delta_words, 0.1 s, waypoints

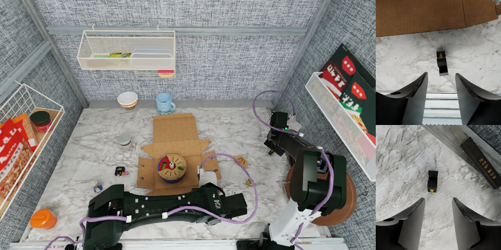R 429 729 483, 55 74 40, 62 -5 -78, 40. L 70 722 206, -1 87 50, 100 0 3, 40. Camera 806, 1 76 65, 100 -1 0

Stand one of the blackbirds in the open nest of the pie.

R right 2 up 6 away 14 tipaway 3 close 1 L right 0 tipaway 0 close 1
